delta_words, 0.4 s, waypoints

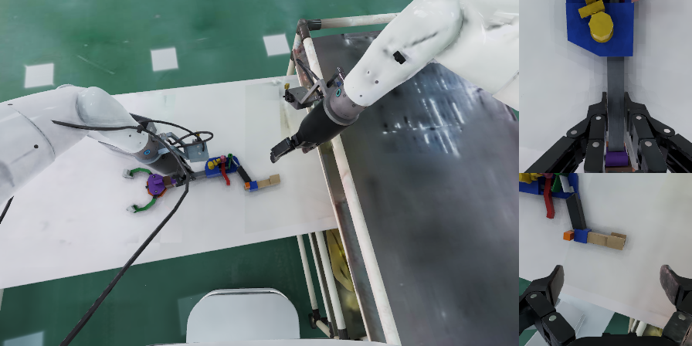R 109 628 260, -26 97 -1, 89 24 39, 96. L -179 789 249, 20 98 4, 26 -1 -96, 16. Camera 809, 5 95 32, 100 -5 0

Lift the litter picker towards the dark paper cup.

R open 1 L down 1 tipaway 0 open 15
